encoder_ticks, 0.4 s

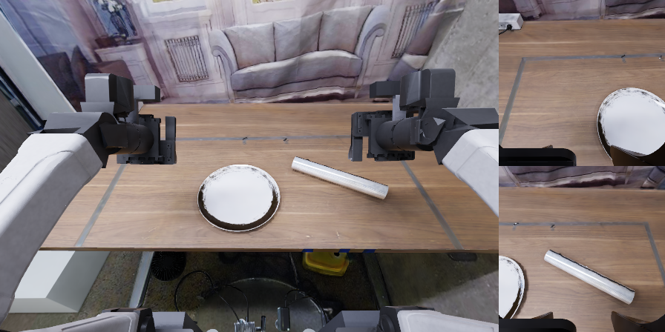R joints 0 72 71 -41 0 -1, 338 -250 232, 75 0 -66, 1 -100 1, 74. L joints 0 72 72 -41 1 1, 337 245 229, 74 -2 -67, -3 -100 0, 74. Camera -59 26 618, 69 1 -72, 0 -100 -1
2052,2871,2861,1583,2050,2042,74,2043,2872,2862,1578,2055,2058,74

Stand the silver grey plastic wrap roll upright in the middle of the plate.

2044,2952,2917,1550,2014,1944,74,2043,2872,2862,1578,2055,2058,74
